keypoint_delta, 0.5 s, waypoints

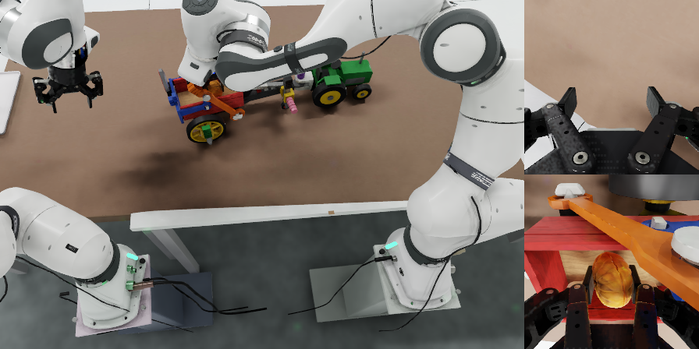R -131 794 661, -4 98 20, -96 2 -29, 40. L -473 730 549, -32 94 -11, 83 34 44, 78. Camera 914, 0 90 44, 100 0 0

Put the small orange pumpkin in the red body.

R498506501461502484536500506 L500500500504502502496499498
